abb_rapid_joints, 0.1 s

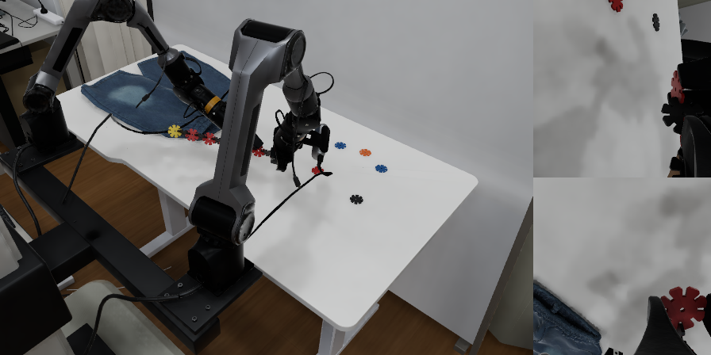R joints 11 114 -53 64 30 10, 339 -132 90, 16 49 -86, -77 -49 -42, 31. L joints -34 129 -60 58 -44 -97, 320 -78 104, 17 -86 -47, -16 -50 85, 1. Camera -344 -717 794, 56 51 -66, 67 -74 0
T_ROB_R: MoveAbsJ [10.9,113.8,-53.2,63.5,29.8,9.8], vmax, fine, tool0;
T_ROB_R: g_MoveTo 30.6;
T_ROB_L: MoveAbsJ [-34.3,128.7,-60.3,58.1,-44.0,-96.7], vmax, fine, tool0;
T_ROB_L: g_MoveTo 1.4;

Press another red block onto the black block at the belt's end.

T_ROB_R: MoveAbsJ [11.1,113.8,-53.1,63.7,30.6,9.7], vmax, fine, tool0;
T_ROB_R: g_MoveTo 0.0;
T_ROB_L: g_MoveTo 0.0;
